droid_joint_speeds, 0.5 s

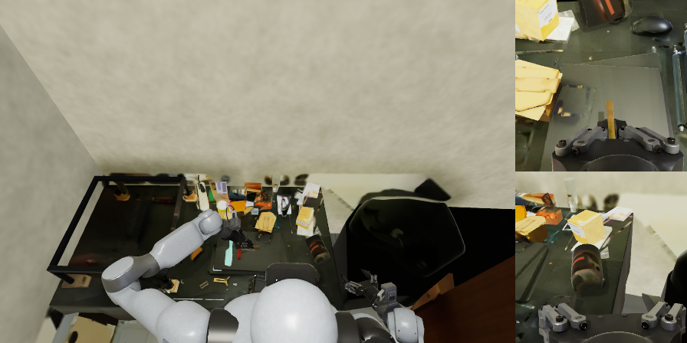R joints -118 72 70 135 24 -33 -37, 291 -328 163, 77 22 -60, 25 -97 -3, 90. L joints 10 -37 41 -95 -23 26 52, 435 81 81, 1 -58 -82, -100 -2 0, 9. Camera -99 58 1276, 64 0 -77, 1 -100 0

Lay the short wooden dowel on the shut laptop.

[0.00, 0.00, 0.00, 0.00, 0.00, 0.00, 0.00, 0.00, 0.05, -0.07, 0.05, 0.09, 0.06, -0.08, -0.05, 1.00]
